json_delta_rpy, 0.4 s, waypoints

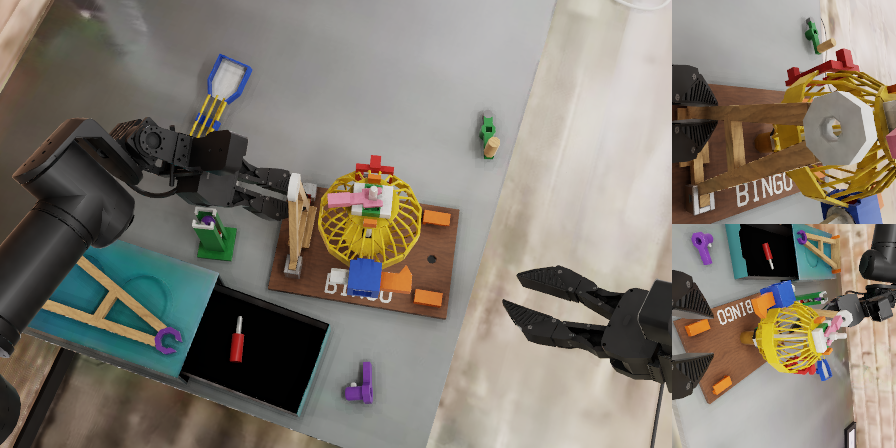R 354 -184 181, 44 69 -57, 84 -54 0, 34. L 523 98 71, 1 -72 -69, -96 18 -21, 12. Camera 154 42 1013, 33 0 -94, -1 -100 0

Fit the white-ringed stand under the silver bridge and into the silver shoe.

{"right": {"grip": 0.32}, "left": {"position": {"x": -0.3, "y": 0.0, "z": -0.3}, "rotation": {"roll": 0.0, "pitch": 0.0, "yaw": -0.1}, "grip": 0.32}}
